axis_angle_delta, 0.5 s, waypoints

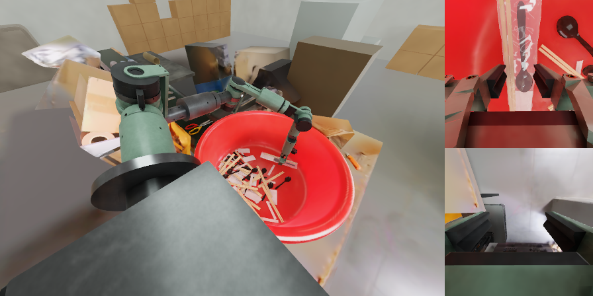R 395 -457 324, -1 0 -100, 2 -100 0, 75. L 665 252 62, 0 0 -100, -89 -46 0, 43. Base. Head 51 49. Camera 82 48 761, 39 53 -75, 79 -61 -2

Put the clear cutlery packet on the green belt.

right position: 0.0 0.0 0.0; rotation: 0.48 -0.86 -0.18 0.1
left position: 0.3 0.0 6.1; rotation: -0.24 -0.95 -0.21 0.3; gripper: 3.6
head: -0.1 0.0
